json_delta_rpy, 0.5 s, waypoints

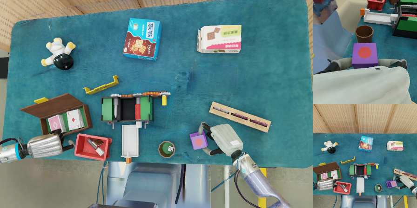R 286 -275 109, -22 78 -58, 97 26 -2, 45, tips -7 94 121, -20 139 141, -25 92 89, -46 87 89, -60 89 72. L 271 275 141, -14 4 -99, 0 -100 -4, 39, tips 26 93 115, 48 135 134, 43 85 81, 56 87 66, 71 88 55. Camera 342 -253 906, 10 19 -98, 1 -98 -19

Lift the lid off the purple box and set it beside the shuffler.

{"right": {"position": {"x": 7.2, "y": 6.4, "z": 56.7}, "rotation": {"roll": -0.1, "pitch": 0.1, "yaw": -0.2}, "grip": 0.29, "middle": {"middle_x": 0.0, "middle_y": 0.0, "middle_z": -0.1}}, "left": {"position": {"x": 15.2, "y": 42.0, "z": 22.5}, "rotation": {"roll": -1.2, "pitch": -2.0, "yaw": 16.5}, "grip": 0.44, "thumb": {"thumb_x": -0.1, "thumb_y": 0.1, "thumb_z": -0.2}, "index": {"index_x": 0.0, "index_y": -0.3, "index_z": -0.1}}}
